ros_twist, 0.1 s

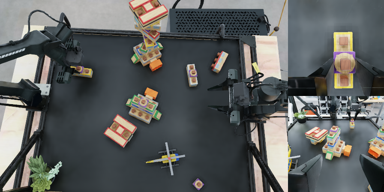R 3 -235 200, 1 94 -33, 100 -2 -1, 57. L 151 297 52, -3 -34 -94, -100 8 0, 31. Camera -223 -13 959, 28 2 -96, 5 -100 0

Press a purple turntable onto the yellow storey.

right_twist: {linear: {x: 0.000, y: 0.000, z: -0.003}, angular: {x: 0.00, y: 0.00, z: 0.00}}
right_gripper: {position: 0.058}
left_twist: {linear: {x: 0.002, y: -0.001, z: -0.007}, angular: {x: 0.00, y: 0.00, z: 0.00}}
left_gripper: {position: 0.000}
